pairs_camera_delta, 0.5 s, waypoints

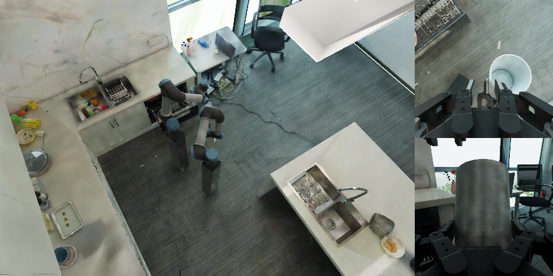R 8 -316 2986, 6 -86 51, 100 5 -2, 76. L -39 -414 2890, -1 47 88, 100 5 -2, 30. Camera 2602, 1 -45 -89

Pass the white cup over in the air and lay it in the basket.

R: position x=+1 y=+0 z=+0 rotation rx=+0.1 ry=-0.1 rz=+0.0 grip=-40 | L: position x=+12 y=+4 z=-3 rotation rx=-0.1 ry=+0.1 rz=-0.1 grip=-1
